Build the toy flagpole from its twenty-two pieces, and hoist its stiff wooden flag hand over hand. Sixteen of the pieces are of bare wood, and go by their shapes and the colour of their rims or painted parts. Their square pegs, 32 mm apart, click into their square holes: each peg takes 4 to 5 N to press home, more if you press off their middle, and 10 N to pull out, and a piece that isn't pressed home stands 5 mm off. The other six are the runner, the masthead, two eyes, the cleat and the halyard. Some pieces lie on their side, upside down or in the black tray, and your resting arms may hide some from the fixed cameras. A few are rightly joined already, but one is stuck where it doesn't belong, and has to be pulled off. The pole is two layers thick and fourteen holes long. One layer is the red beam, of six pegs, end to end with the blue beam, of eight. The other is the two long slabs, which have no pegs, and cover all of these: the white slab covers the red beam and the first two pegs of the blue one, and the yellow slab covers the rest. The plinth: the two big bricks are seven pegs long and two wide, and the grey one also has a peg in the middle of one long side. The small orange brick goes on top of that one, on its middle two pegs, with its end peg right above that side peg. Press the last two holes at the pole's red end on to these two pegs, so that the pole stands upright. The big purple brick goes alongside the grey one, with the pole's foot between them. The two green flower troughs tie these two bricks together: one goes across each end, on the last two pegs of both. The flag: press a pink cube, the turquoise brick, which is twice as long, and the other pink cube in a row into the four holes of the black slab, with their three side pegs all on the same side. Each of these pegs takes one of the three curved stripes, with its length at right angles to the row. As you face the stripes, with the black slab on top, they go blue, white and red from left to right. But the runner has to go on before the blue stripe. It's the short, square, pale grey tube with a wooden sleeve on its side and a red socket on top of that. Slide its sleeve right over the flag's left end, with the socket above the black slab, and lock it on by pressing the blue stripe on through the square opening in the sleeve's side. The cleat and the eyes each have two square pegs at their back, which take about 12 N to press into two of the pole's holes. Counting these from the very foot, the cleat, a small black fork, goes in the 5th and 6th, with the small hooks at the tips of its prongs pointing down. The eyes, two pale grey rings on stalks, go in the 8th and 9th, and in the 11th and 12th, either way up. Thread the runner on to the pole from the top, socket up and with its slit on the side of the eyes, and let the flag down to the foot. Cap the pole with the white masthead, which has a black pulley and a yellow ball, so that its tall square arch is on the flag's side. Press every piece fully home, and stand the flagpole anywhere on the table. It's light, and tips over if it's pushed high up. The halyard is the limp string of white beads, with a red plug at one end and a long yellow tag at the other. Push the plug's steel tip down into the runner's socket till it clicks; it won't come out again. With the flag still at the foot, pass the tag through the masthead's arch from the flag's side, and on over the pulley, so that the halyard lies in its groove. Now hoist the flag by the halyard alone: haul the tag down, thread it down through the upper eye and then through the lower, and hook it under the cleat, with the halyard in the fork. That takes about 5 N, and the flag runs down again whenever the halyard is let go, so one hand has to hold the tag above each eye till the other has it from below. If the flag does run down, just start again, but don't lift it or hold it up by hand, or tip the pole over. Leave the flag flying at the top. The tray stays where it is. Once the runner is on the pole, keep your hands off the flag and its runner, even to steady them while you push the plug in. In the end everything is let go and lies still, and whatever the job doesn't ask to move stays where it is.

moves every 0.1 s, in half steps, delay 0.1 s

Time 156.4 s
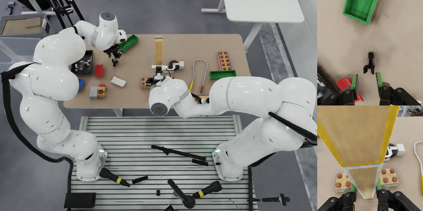C566 R499723400500558582600500500032e592625305 L425742450487599509590515459034e403632338

L498500501489536488500
L499500503490536487500
L498500504491534484500
L497500502491534484500
L498500504492534486500
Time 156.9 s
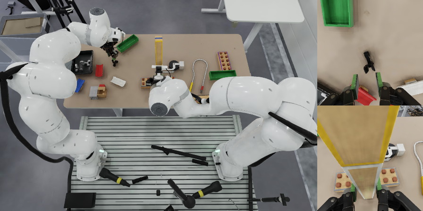C566 R499723400500558582600500500032e592625305 L424742450501600503572501431034e401632340

L500500504494534485500
L499500503494536485500
L498500504495536484500
L498498504497534483500
L498500504497534483500
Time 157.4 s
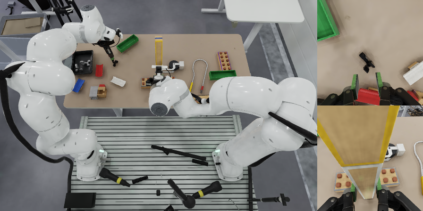C566 R499723400500558582600500500032e592625305 L423741451513599496545490411034e398633342

L497500502497534483500
L500500504499534482500
L500498504501534481500
L498498504501534481500
L498498504501534481500
